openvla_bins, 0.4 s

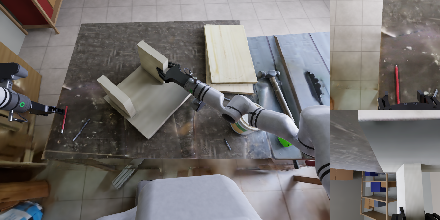R -12 -174 669, -72 -55 42, -67 69 -26, 30. L -437 12 643, 0 21 98, 100 -6 1, 62. Camera 677, 0 -38 -92

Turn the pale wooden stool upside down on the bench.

128 126 126 128 128 128 255 128 128 128 128 128 128 254
